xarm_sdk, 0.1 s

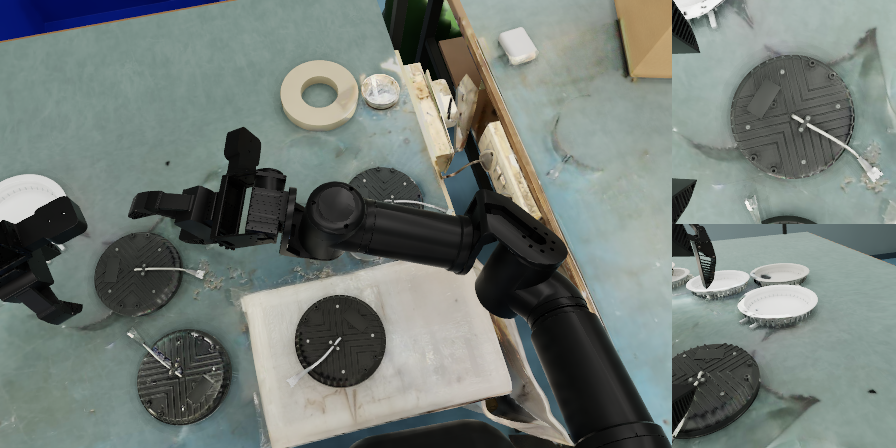R 513 265 131, 29 80 -53, -18 -49 -85, 91. L 462 419 84, 5 -11 -99, -96 -29 -1, 94. Camera 155 54 889, 36 -9 -93, -23 -97 0
right.set_servo_cartesian([513.4, 264.7, 131.1, -121.8, 0.1, -19.9])
right.set_gripper_position(820)
left.set_servo_cartesian([461.6, 418.8, 84.4, -179.3, -6.9, -73.1])
left.set_gripper_position(850)

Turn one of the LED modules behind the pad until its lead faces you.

right.set_servo_cartesian([514.3, 263.9, 114.8, -121.8, 0.0, -19.8])
right.set_gripper_position(561)
left.set_servo_cartesian([460.2, 417.0, 68.4, -179.7, -6.9, -72.7])
